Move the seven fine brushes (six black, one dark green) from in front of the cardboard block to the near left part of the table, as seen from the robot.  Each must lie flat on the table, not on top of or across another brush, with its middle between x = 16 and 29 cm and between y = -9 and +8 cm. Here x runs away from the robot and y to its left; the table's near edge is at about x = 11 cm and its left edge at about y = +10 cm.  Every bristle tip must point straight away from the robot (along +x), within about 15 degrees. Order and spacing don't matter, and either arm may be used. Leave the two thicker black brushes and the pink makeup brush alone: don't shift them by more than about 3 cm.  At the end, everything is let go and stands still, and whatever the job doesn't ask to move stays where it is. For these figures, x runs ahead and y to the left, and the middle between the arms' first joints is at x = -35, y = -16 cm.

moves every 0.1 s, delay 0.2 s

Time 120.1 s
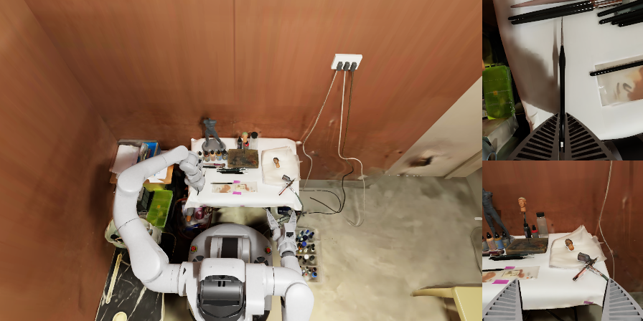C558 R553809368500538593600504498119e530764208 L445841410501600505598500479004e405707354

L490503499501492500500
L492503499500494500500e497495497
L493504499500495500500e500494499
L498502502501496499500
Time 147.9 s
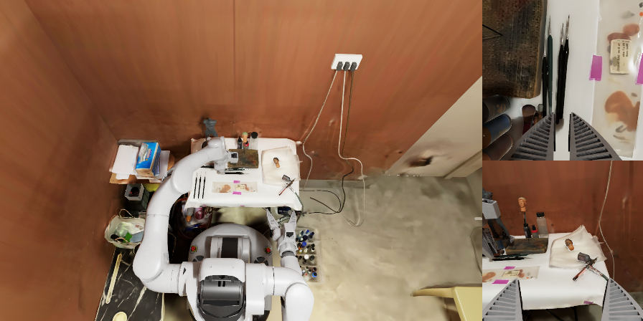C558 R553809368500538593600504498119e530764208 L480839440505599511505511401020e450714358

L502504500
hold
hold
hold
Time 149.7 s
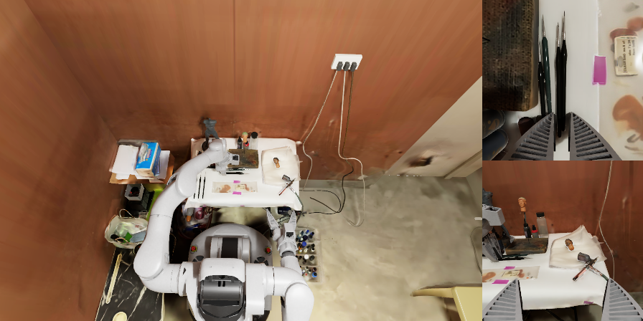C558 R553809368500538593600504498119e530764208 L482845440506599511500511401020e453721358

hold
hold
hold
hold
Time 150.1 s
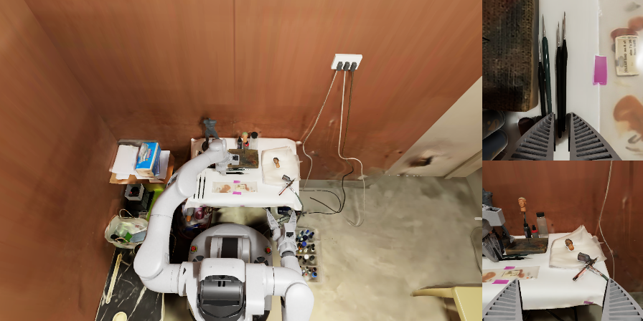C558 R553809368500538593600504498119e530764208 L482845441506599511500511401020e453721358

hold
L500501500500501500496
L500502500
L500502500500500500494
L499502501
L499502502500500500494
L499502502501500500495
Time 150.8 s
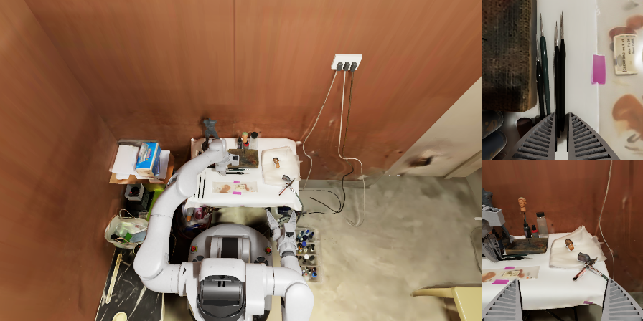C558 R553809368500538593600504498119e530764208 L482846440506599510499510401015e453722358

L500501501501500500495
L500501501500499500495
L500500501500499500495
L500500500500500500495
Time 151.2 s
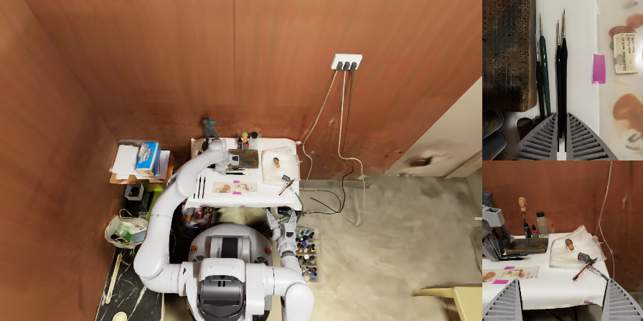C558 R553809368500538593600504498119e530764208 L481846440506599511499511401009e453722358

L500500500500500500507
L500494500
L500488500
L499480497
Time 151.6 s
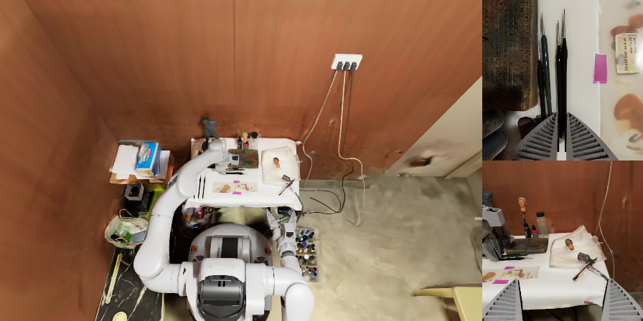C558 R553809368500538593600504498119e530764208 L481846441506599511499511401009e453721358

L498476494
L498479497
L498484498
L499491499
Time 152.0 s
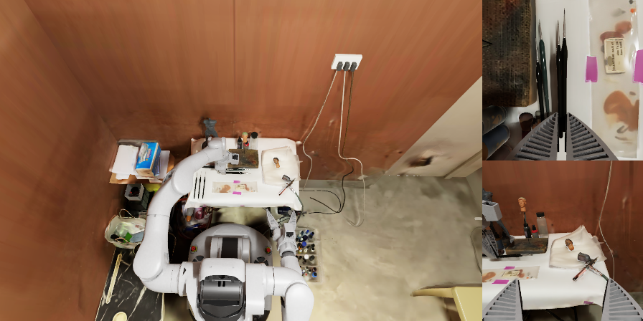C558 R553809368500538593600504498119e530764208 L481840438506599510498510401009e450715359

L499495501
L500498501
L501498501
hold
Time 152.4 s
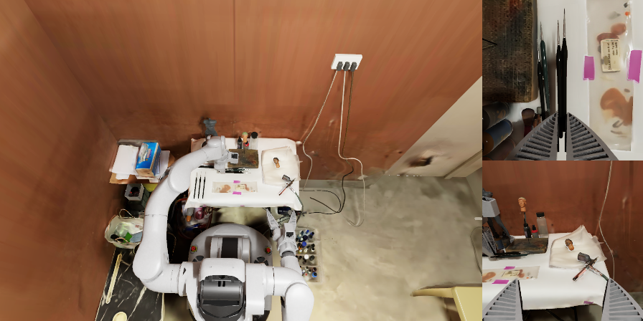C558 R553809368500538593600504498119e530764208 L480837438506599510499510401009e448711359

hold
L498497495500494499500
L495494489500488499500
L488495482499480500500
L485495477499475499500
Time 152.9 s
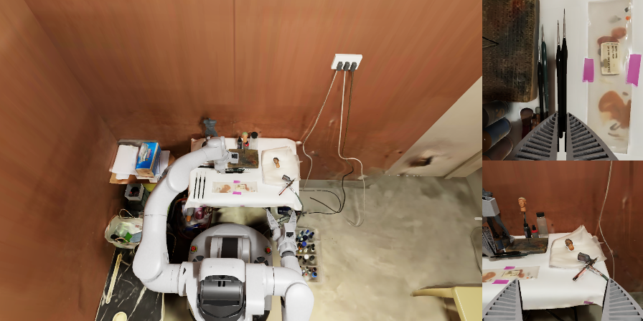C558 R553809368500538593600504498119e530764208 L480836436506599511504510401009e446710359

L482497475498473499500
L480499475498473500500
L480502475498473500500
L479505474497473500500
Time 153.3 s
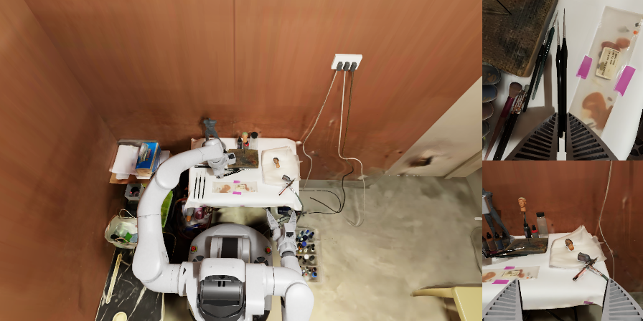C558 R553809368500538593600504498119e530764208 L476834428505599511539508408009e437705359

L478506475497473500500
L479506476498473500500
L480506478498472500500
L482505481499471499500
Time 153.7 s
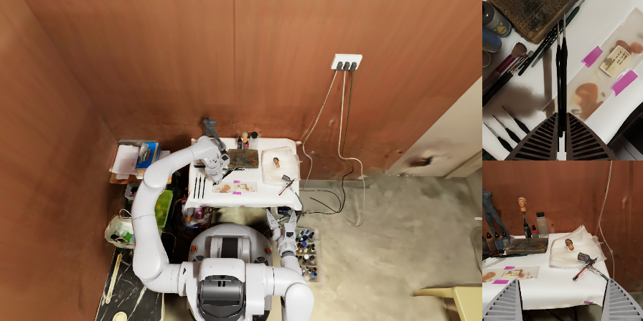C558 R553809368500538593600504498119e530764208 L470835418503600510571505429009e426707359

L481504485499470499500
L483502488500472499500
L485503489500473499500
L485505488499472498500e482490492
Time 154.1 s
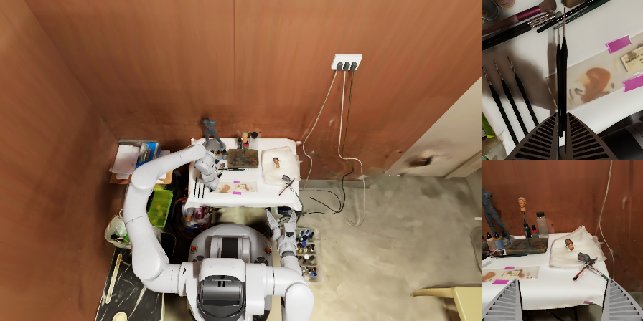C558 R553809368500538593600504498119e530764208 L464837409501600507593502463009e416707358

L488506492500479499500e491490494
L494501500501488500500
L498505500500494500500
L498510500
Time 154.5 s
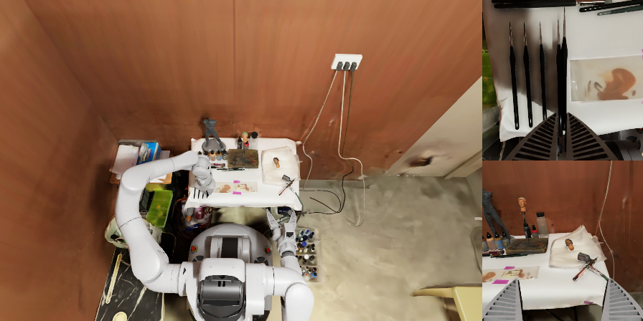C558 R553809368500538593600504498119e530764208 L458840405500600506600500494009e409705356

L499511498
L499510500e506499502
L499508501e507497501
L502503503
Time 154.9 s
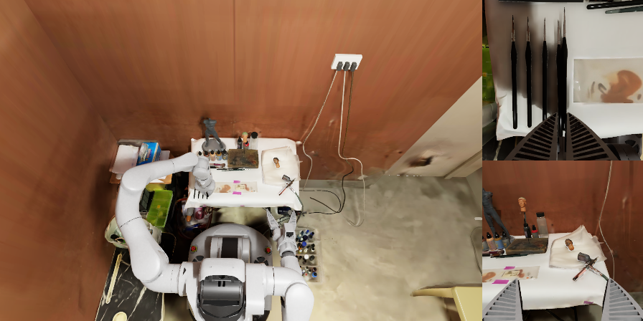C558 R553809368500538593600504498119e530764208 L458843404500600505600500498009e409706356

L502502502
L500502501
L500502501
L499502500
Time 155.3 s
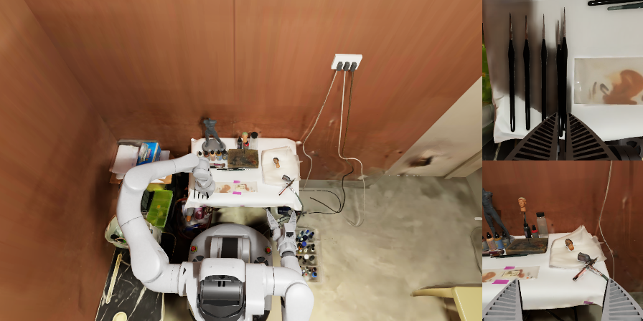C558 R553809368500538593600504498119e530764208 L458845405500600505600500498009e411706356

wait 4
L500501500501500500514
L500501500501500500512
L500500500500500500507
hold
hold
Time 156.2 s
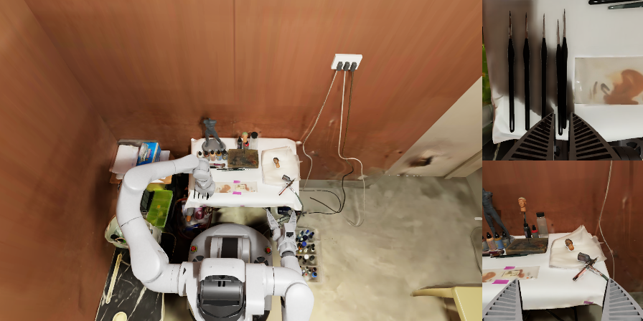C558 R553809368500538593600504498119e530764208 L458845404500600506600500498020e411706356

hold
L500494500
L500489500
L502487507500507500500
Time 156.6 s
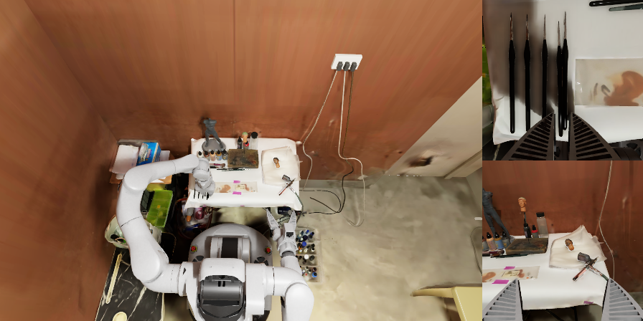C558 R553809368500538593600504498119e530764208 L458845405500600506600500498020e411706356

L504487512501513501500
L506489522502521502500
L508490528502527502500
L508494527501529502495
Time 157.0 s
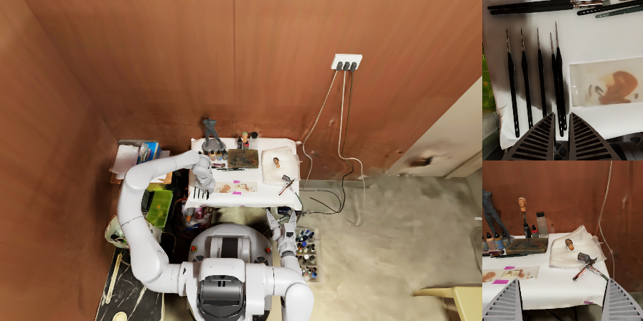C558 R553809368500538593600504498119e530764208 L459840409500600507599501485020e414704357

L508497525501530503495
L509499523501529503494
L510500522500529503495
L510501524500529502500
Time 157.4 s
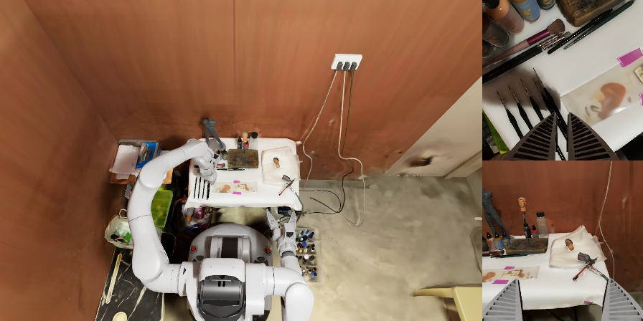C558 R553809368500538593600504498119e530764208 L462837422500599511584506445014e425706359

L512500526501531502500
L514500531502533502500e530502499
L517498533503533502500
L517500531503531501500
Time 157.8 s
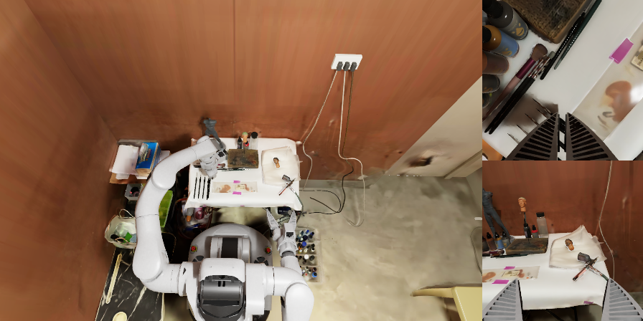C558 R553809368500538593600504498119e530764208 L464839432501599512555509417008e436708360

L515502530502531501500
L511506522501523501500
L510509514501515500500
L506509506501508500500
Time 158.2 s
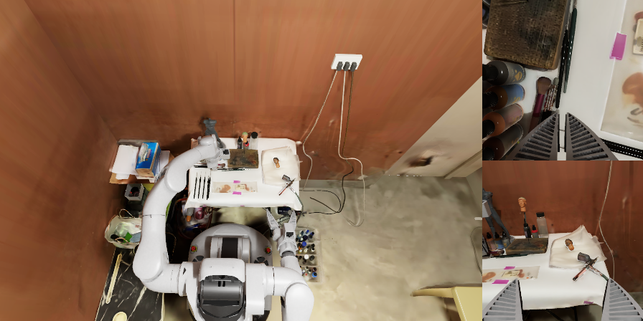C558 R553809368500538593600504498119e530764208 L469839444504599514515514402008e445713360

L503507501
L501504500
L501502501
hold
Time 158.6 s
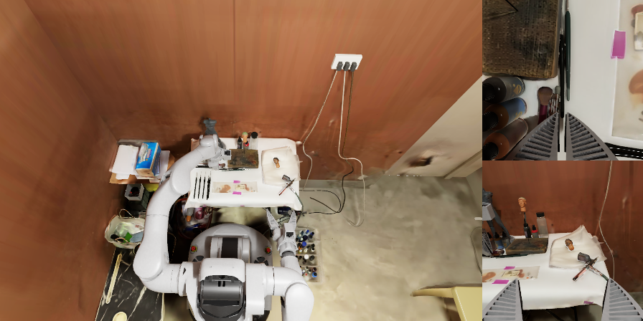C558 R553809368500538593600504498119e530764208 L471841446505599514506514401008e448718359

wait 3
L499503501
L499505501
L499506501
L499506500
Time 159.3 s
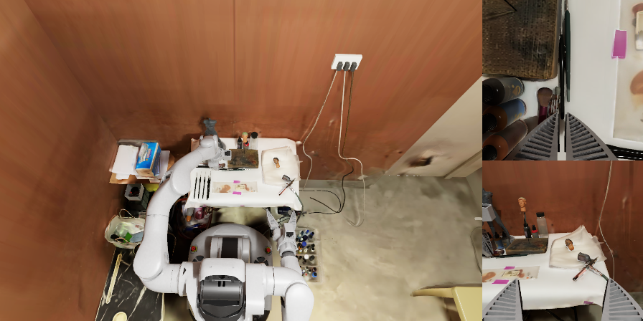C558 R553809368500538593600504498119e530764208 L471842447505599515505515401008e448719360

L500506499
L500505499
L500504499
L500503499
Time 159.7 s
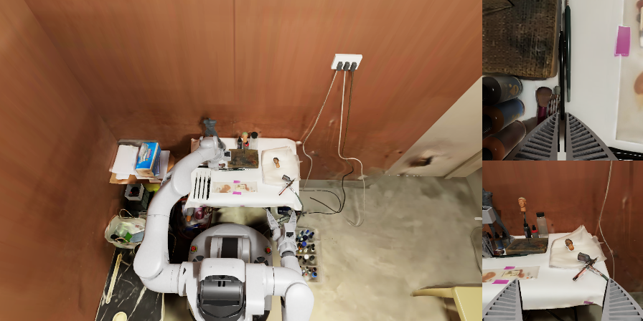C558 R553809368500538593600504498119e530764208 L470844447505599515505515401008e448720360

L500503499
hold
hold
hold
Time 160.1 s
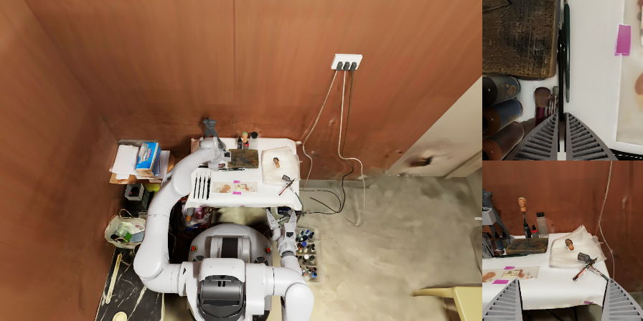C558 R553809368500538593600504498119e530764208 L470845447505599515505515401008e448721360

hold
L501501499
L501501499
L501501499
L502501499
L502501499500499500495
L501501500500499500495
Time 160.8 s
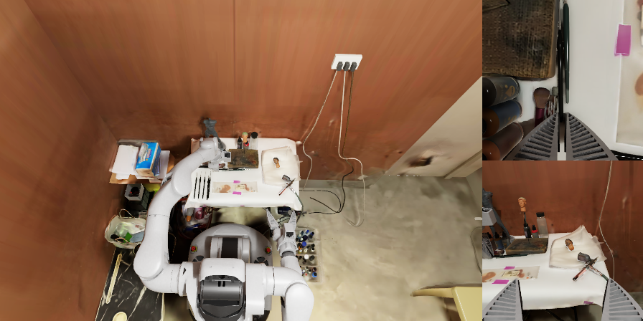C558 R553809368500538593600504498119e530764208 L471846447505599515505515401008e448721360

hold
hold
hold
L501494499499500500507
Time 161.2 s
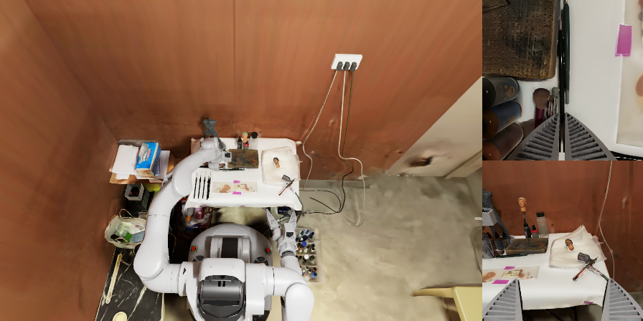C558 R553809368500538593600504498119e530764208 L471846447505599515505515401004e449721359

L501488499
L499480498
L497475495
L497478496
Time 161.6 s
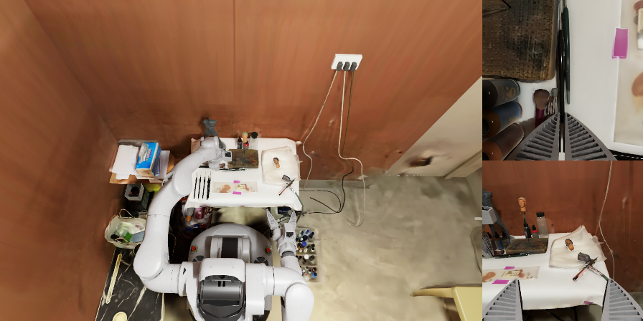C558 R553809368500538593600504498119e530764208 L471844446505599514504514401004e448720359

L498484497
L499491499
L499495500
L500497500
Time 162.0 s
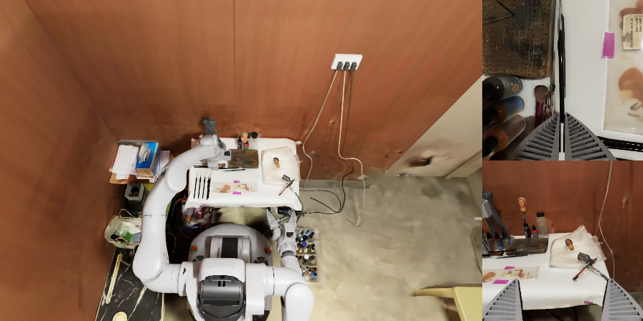C558 R553809368500538593600504498119e530764208 L470838444505599514504514401004e445712359

L500497501
L500497501
L500497501
L501498500
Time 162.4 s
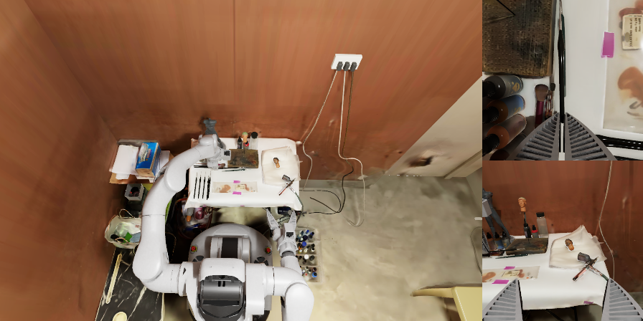C558 R553809368500538593600504498119e530764208 L470837444505599514504514401004e444711359

L501498500
L501498500
L501498500
L501498500
L500498500
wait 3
L499497492500493499500
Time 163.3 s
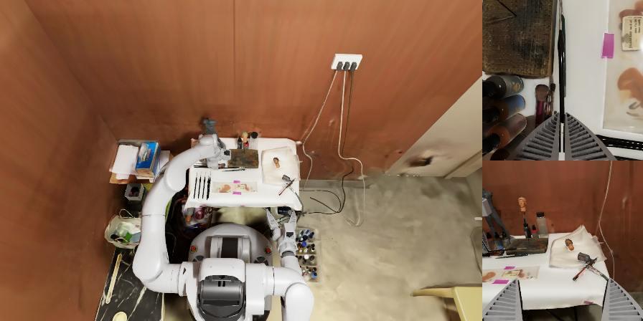C558 R553809368500538593600504498119e530764208 L470837444505599514505514401004e443710359

L499494484500487499500
L495493473499479499500
L494495465498473498500
L490498462497471499500
L489500464497471499500
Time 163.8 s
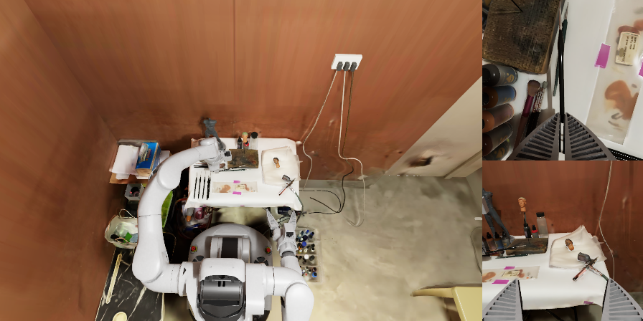C558 R553809368500538593600504498119e530764208 L471835435505599514528513405004e438705359

L489503465497471499500
L488506465496471499500
L489507467497470499500
L490507469497469499500
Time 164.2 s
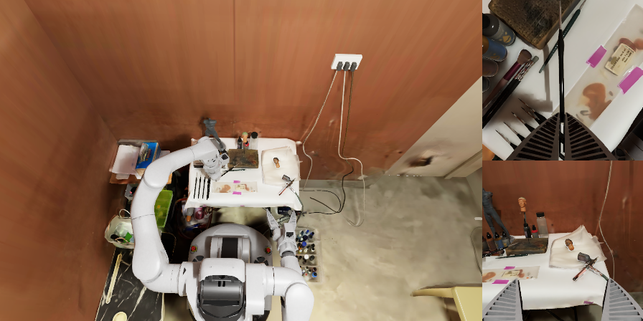C558 R553809368500538593600504498119e530764208 L469834422503599513565508424004e428703359

L492507472498467498500
L492505476499466498500
L493505482499468499500
L495507484499470498500
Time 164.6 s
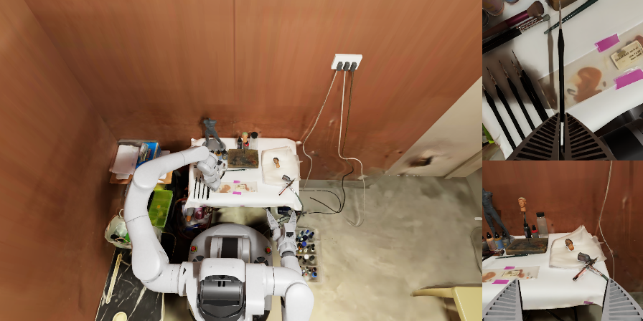C558 R553809368500538593600504498119e530764208 L467837408501600508591503458004e418704358

L496508489500478498500
L496508494500486499500e497497498
L498509498500493500500e505497501
L502508503
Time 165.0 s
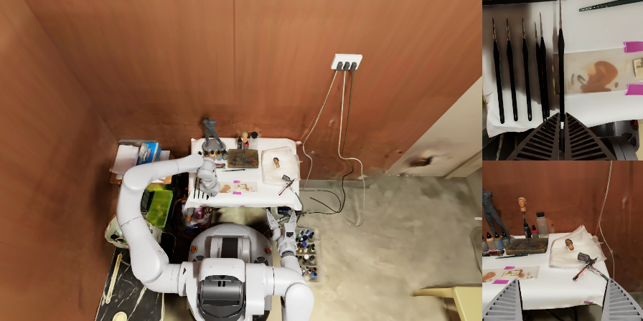C558 R553809368500538593600504498119e530764208 L464840401500600506600500493004e411704356

L502509502
L499510502
L499509502
L499507502
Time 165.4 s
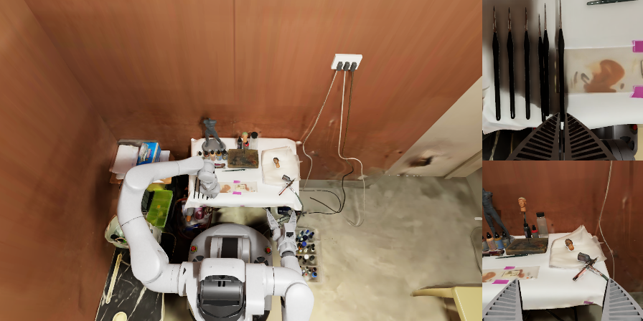C558 R553809368500538593600504498119e530764208 L465843400500600506600500496004e413704356

L499506502
L499505503
L499503503e505498501
L499502502e505498501
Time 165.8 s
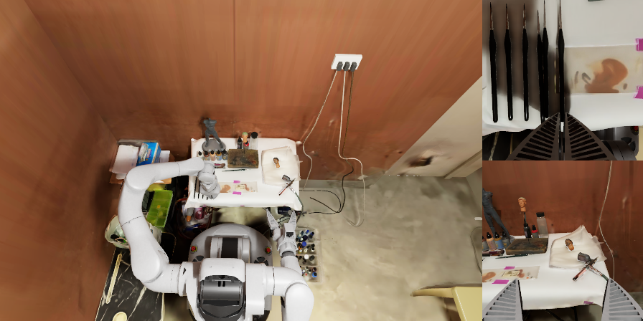C558 R553809368500538593600504498119e530764208 L465845400500600506600500497004e413705357

L501499504
L501500503
L500501502
L500501502
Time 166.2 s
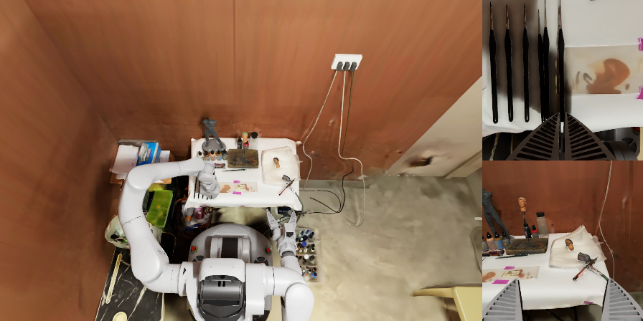C558 R553809368500538593600504498119e530764208 L464845400500600506600500496004e414705357

L500501502
L500501502
L500501502
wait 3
L500500501500500500514
L500500501500500500512
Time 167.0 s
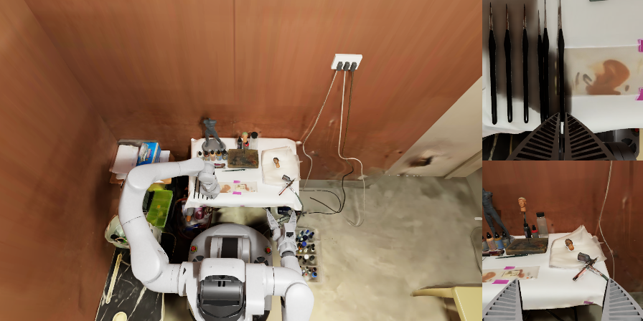C558 R553809368500538593600504498119e530764208 L464845401500600506600500497004e414705357

L500500500500500500507
hold
hold
hold
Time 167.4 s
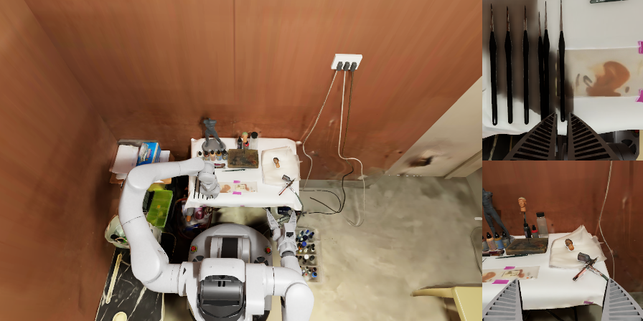C558 R553809368500538593600504498119e530764208 L464845401500600506600500497014e414705357

L500495499
L500489499
L502487506500506501500
L505488512501513501500
L508490522502522502500
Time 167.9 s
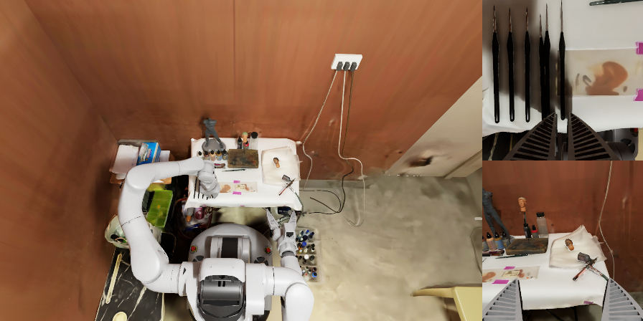C558 R553809368500538593600504498119e530764208 L465843401500600506600500496014e415704357

L510490528502527503500
L511494528501529503500
L511497527501530503500
L511499525501529504500
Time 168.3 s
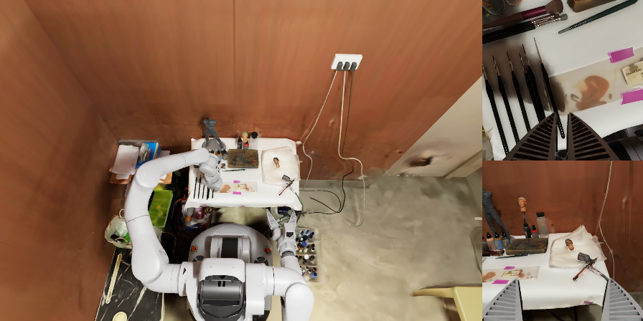C558 R553809368500538593600504498119e530764208 L468838412500599510594503465014e423703358

L511500523501529504500
L512501523501529503500
L512501525500530503500
L513502527501531503500e534505497
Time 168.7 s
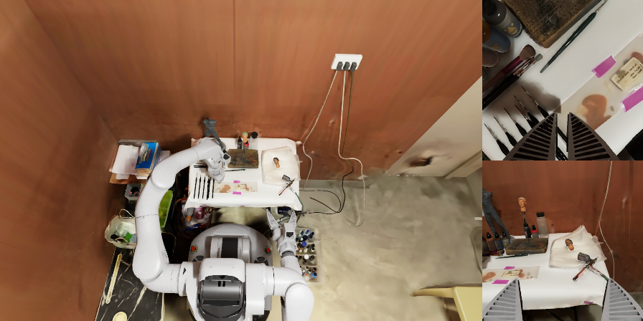C558 R553809368500538593600504498119e530764208 L473837425501599514571509430014e436707359

L517500532502532503500
L520499532503532502500
L519502532503530502500
L513506522502522502500
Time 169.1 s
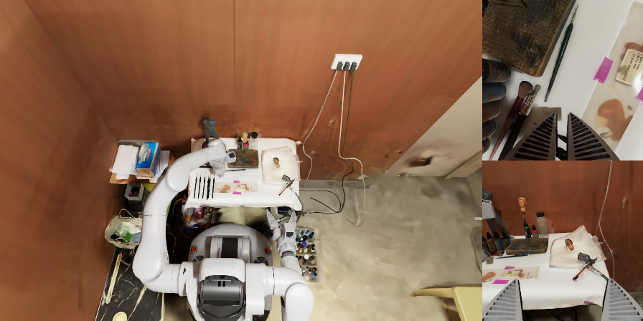C558 R553809368500538593600504498119e530764208 L477838436502599515535513407014e447710358

L511508514501515501500
L505508506500507500500
L503508501e499508501
L500505500
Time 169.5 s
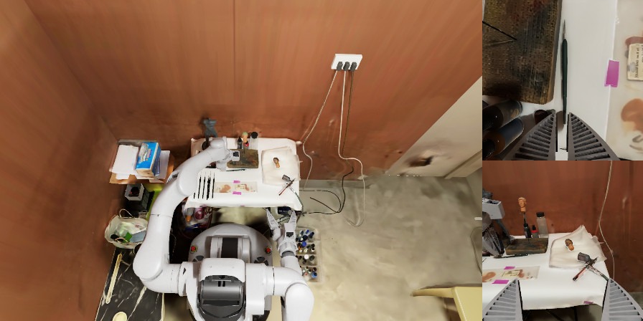C558 R553809368500538593600504498119e530764208 L482840445505599517507516402014e454717358

L496504499
L497501500
L497500500
L498500500
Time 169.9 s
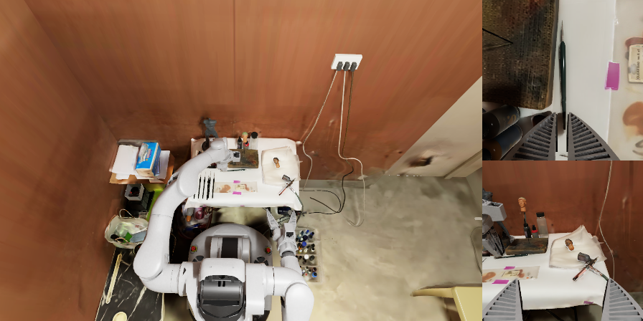C558 R553809368500538593600504498119e530764208 L483842445505599516506516401014e454719358

hold
L499499501
L499499501
L499499501
L499499501
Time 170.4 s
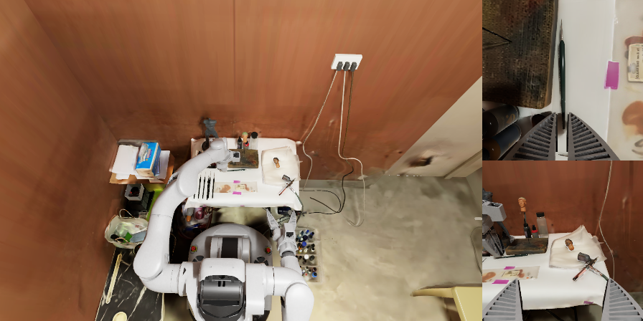C558 R553809368500538593600504498119e530764208 L482842444505599516506516401014e454719358

hold
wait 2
L503501501
L507503500501499500500
L508505498
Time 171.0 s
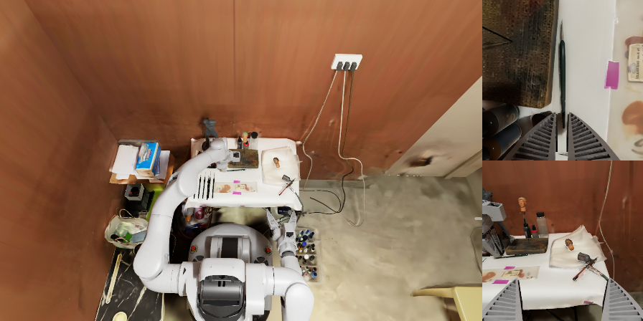C558 R553809368500538593600504498119e530764208 L482841445505599516507516402014e454719358

L506505497
L504505498
L502507498
L501507497
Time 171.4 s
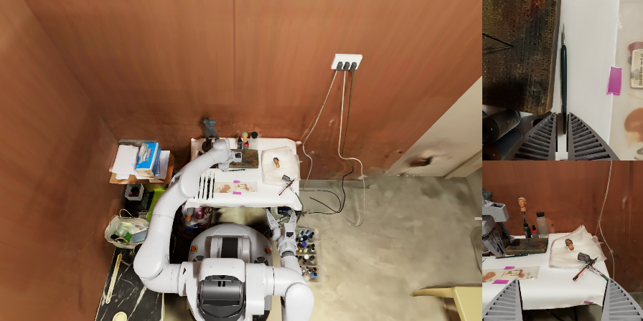C558 R553809368500538593600504498119e530764208 L484842445505598518507517402014e456720357

L501506497
L501506498
L501505499
L501505500
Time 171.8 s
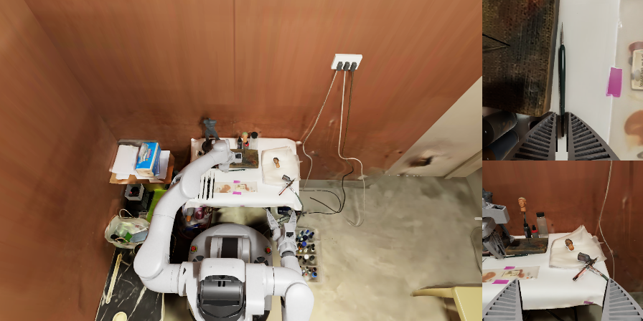C558 R553809368500538593600504498119e530764208 L485844444505598517508517402014e456721357

L501503500
L501503498
L500502498
L500502498
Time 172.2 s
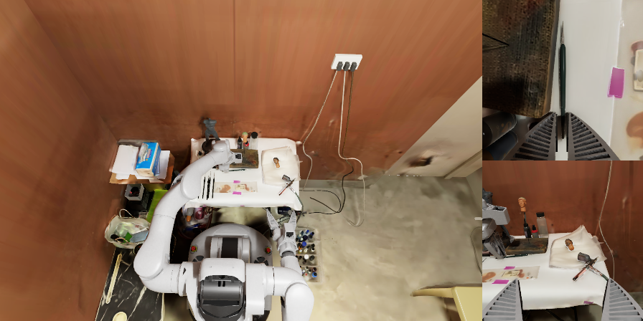C558 R553809368500538593600504498119e530764208 L485845445505598518508517402014e457722357

hold
hold
hold
L501501501500500500496
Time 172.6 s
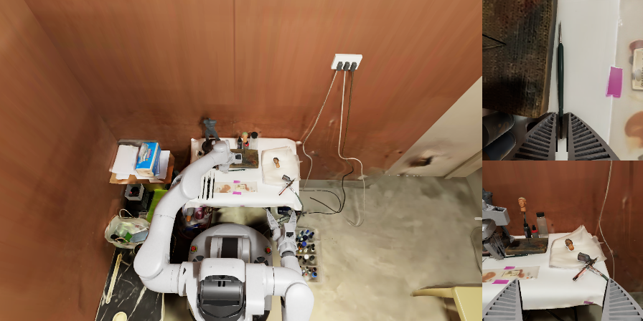C558 R553809368500538593600504498119e530764208 L485845444505598517508517402014e457723357

L502502501
L502504499
L501504498
L501503498500500500495
L501502499500500500495
